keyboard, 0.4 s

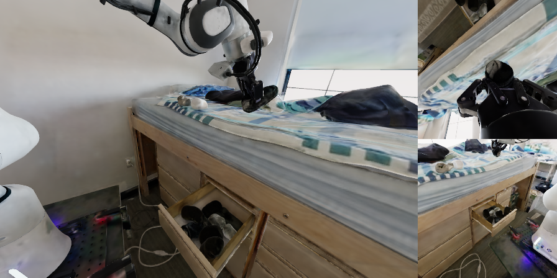R 169 71 525, 45 86 23, -24 -13 96, 48. Camera 120, 2 39 92, 100 -6 0

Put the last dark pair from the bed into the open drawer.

> a1 r1 x39
